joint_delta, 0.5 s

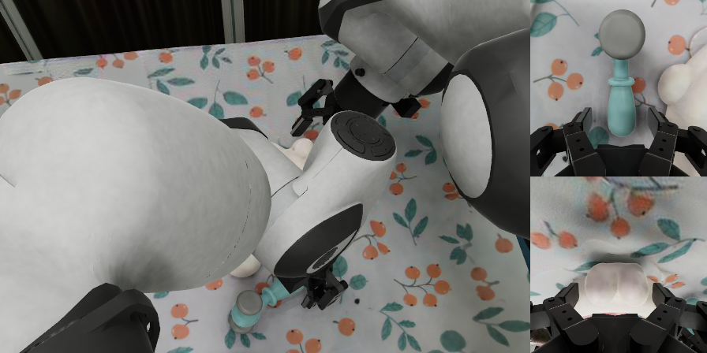R joints 3 33 -4 -114 43 122 -8, 529 -147 47, -23 56 -80, -93 -36 2, 85. L joints -35 24 -10 -130 11 141 142, 338 -89 30, -12 19 -98, 88 48 -1, 64. Camera 93 -14 834, 46 -6 -89, -14 -99 0

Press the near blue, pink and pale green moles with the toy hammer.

R504503503490507523488500 L499503504497505510484460
